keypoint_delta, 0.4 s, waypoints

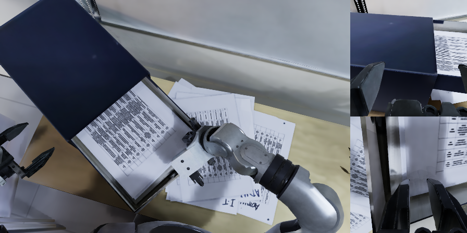R 31 703 165, -37 91 20, -63 -40 67, 18. L -302 642 160, 64 26 72, 75 -1 -66, 81. Camera 957, 0 95 31, 100 0 0

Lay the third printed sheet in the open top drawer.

R502473497487494512494494505 L500500500500500500500500500
